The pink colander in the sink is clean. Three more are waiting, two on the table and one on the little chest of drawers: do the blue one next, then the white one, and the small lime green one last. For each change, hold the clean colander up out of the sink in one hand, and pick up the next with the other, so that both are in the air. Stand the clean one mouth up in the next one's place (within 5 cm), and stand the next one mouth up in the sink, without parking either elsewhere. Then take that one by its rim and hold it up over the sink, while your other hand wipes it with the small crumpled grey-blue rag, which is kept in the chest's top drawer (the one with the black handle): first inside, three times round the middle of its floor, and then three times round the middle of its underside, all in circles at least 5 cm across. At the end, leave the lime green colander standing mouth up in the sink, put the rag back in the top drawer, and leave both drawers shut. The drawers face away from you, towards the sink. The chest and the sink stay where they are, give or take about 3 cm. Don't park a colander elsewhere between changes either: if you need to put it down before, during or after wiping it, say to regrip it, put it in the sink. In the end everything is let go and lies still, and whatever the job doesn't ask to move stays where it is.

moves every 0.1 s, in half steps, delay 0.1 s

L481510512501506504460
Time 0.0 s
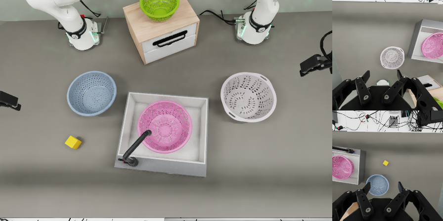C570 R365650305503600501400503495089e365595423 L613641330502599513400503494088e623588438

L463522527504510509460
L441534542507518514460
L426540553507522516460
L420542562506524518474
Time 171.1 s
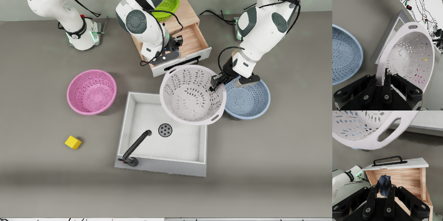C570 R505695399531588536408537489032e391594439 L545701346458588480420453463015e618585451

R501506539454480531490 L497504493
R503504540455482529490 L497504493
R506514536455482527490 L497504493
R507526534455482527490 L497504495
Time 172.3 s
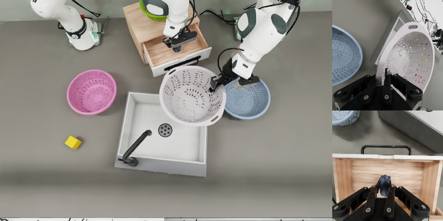C570 R507718415500600505408502460032e403599443 L545701345458588481420453463015e617585450

R497544479490502500490
R496528481490502500490
R496512481490502500490
R494508480492502500490
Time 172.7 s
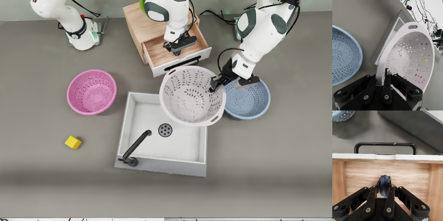C570 R508724415500600504408502460032e406601442 L545701345458588481420453463015e617586449

R494510480492502500532
R494512480492502500532
R494516480492502500532
R494516480491502502522
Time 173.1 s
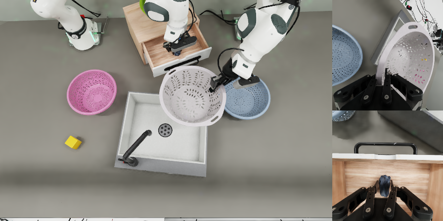C570 R508725415500600504408502460049e406601442 L545701345458588481420453463015e617586449

R496514481491502502509
R496510481490502500500
R499480479490502500500
R497452479490502500500
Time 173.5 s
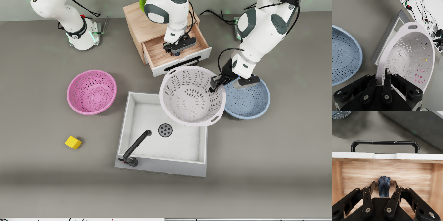C570 R507727415500600505408502460064e407601442 L545701345458588481420453463015e617586449

R496420481490502500500
R492396482492502500500
R487390485491502502500
R475388494494498501495
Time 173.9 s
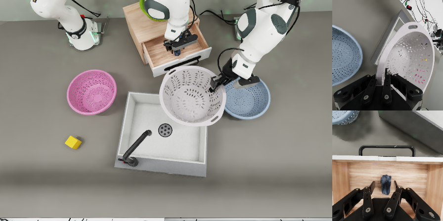C570 R509719415501600504408502460064e404600443 L545701345458588481420453463015e617586449

R467392503497492497495
R461396510499490496495
R445408524504480491500
R430418537511474488500
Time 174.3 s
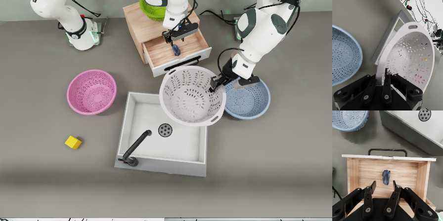C570 R508705416503600503410504457059e397595446 L545701345458588481420453463015e617586449

R419430541511472486500
R410436545511470486500
R407438549512468484500
R412444546512470484500
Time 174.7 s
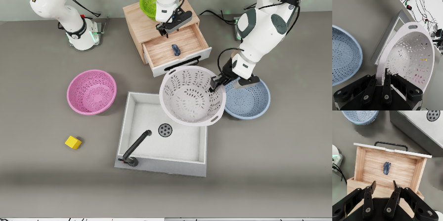C570 R500695422509599511418513445059e386590450 L545701345458588481420453463015e617586449

R410440543512470484500
R408438543512470482500
R416440536512472484500
R415434530512470482500
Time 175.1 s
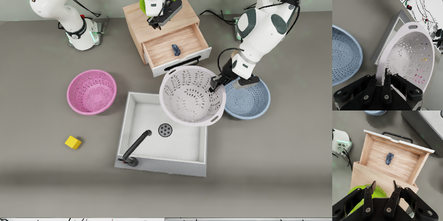C570 R491688429514597520429524434059e374587455 L545701345458589481420453463015e617586449

R414430526515468481500
R421434521514472483500
R425432516512472482500
R431436513512474482500
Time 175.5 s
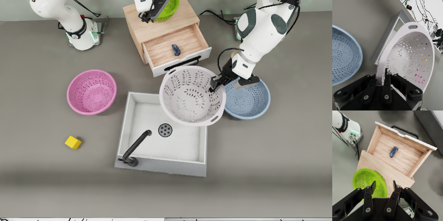C570 R482679433517594530442534426059e363586460 L545701345458589481420453463015e617586449

R440442511512476484500
R447448508509480486500
R459462507507488489500
R473484512506492493500
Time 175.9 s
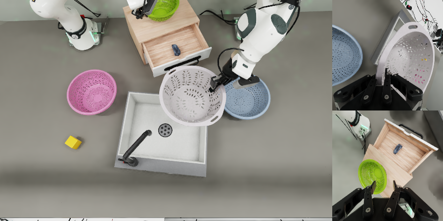C570 R475671434519591537454541421059e357586462 L545701345458589481420453463015e617586449

R480502516503496495500
R484512517503496495500
R486512515503498495500
R491512512501498494500
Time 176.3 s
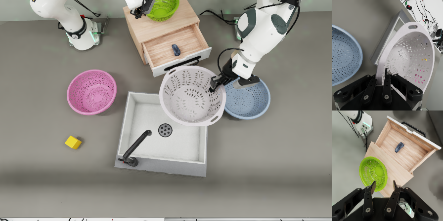C570 R473672436518590539456543421059e355586462 L545701345458589481420453463015e617586449

R493510511501498494500
R495510511501500494500
R496506507501500494500
R497502503499500494500
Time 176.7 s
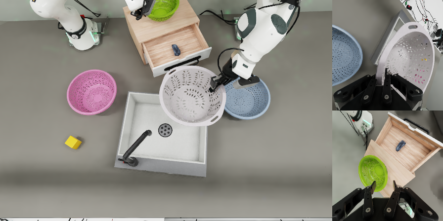C570 R473674437518590540457544421059e355586462 L545701345458589481420453463015e617586449

R496498501499500494500
R496496501499500494500
R496494501
R496494501
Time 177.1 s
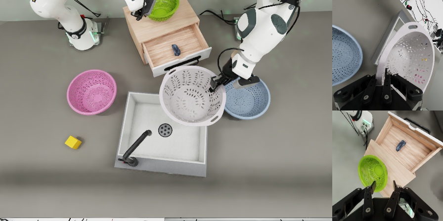C570 R473675438518590540458544421059e355586462 L545701345458589481420453463015e617586449

R494494501
R494494501
R494494501
R496496501
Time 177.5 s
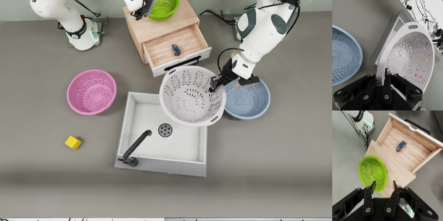C570 R473674438520590540459545421059e354587462 L545701345458589481420453463015e617586449

hold
hold
hold
hold
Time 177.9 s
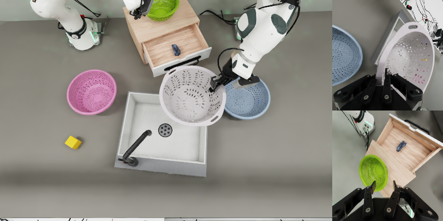C570 R472674438521589540459545421059e353587462 L545701345458588481420453463015e617585450

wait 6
R506516501
R510528502
R514548511
R518564519
R521574525
R520576529
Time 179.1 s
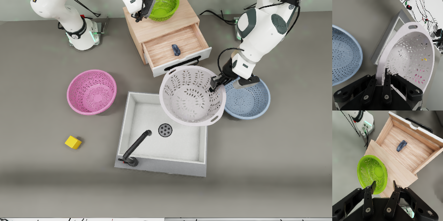C570 R474679439522589540459545421059e354587462 L545701346458589481420453463015e617585450

R519568527
R517560524
R516550520
R515542516
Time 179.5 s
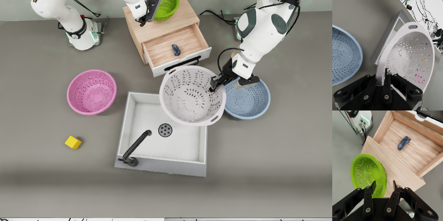C570 R476689443521589540458545421059e358586461 L545701346458589481420453463015e617585450

R512530511500500502482
R509518506500500502482
R507510504500498500484
R505506503
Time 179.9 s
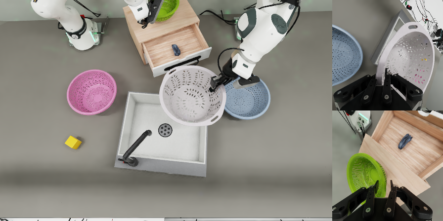C570 R477693445521589540458545421041e360586460 L545701346458589481420453463015e617585450

R505506503
R505506503
R503506503
R504506501
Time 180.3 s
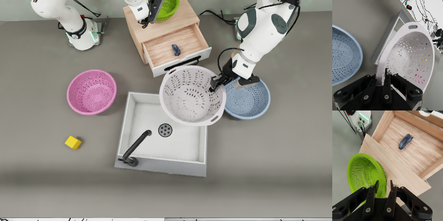C570 R477693445521589540459545421041e360586460 L545701346458589481420453463015e617585450

R502504498
hold
R501498496
R501496496
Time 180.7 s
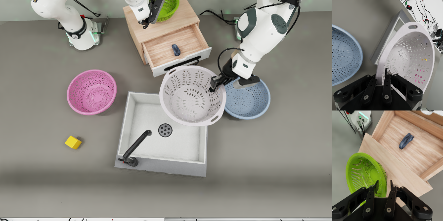C570 R477694446521589540459545421041e361586460 L545701346458589481420453463015e617585450

R501494496
R501492496
R500492498500500500460
R500494500500500500460
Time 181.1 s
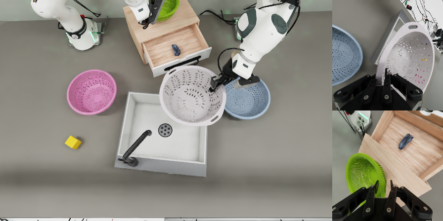C570 R477694445521589540459545421041e361586460 L545701346458589481420453463015e617585450

R500494502500500502463
R500494502500500502480
R498496502502500502489
R498496500502500502489
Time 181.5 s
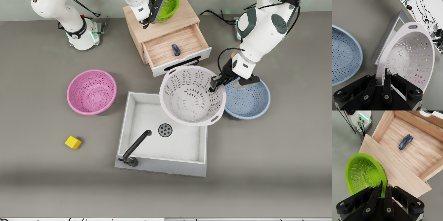C570 R478694445521589539459545421011e361586460 L545701346458589481420453463015e617585450

R496496499502500502489
R496498499
hold
hold
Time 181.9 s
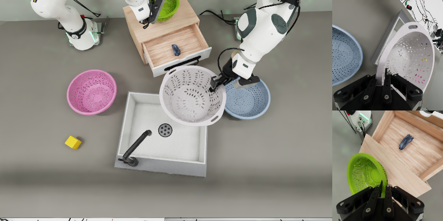C570 R477693445521589540459545421011e361586460 L545701346458589481420453463015e617585450

hold
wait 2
R500476498
R500452498
R490440471498510500490
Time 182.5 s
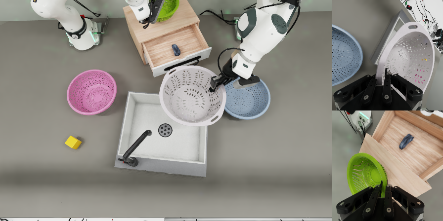C570 R477692445520589541459546421011e361586460 L545701346458589481420453463015e617585450

R478440444498520500490
R466448433496524501490
R456462422496528501490
R453476418496530501490
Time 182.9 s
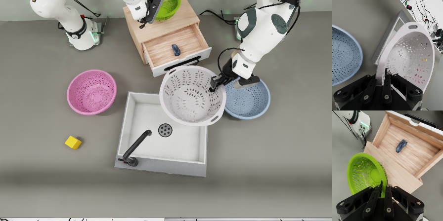C570 R477685438524589540452546425011e359586461 L545701346458589481420453463015e617585450

R452486415496532501490
R455494436496524501490
R453498438496526501490
R453498434494528501490
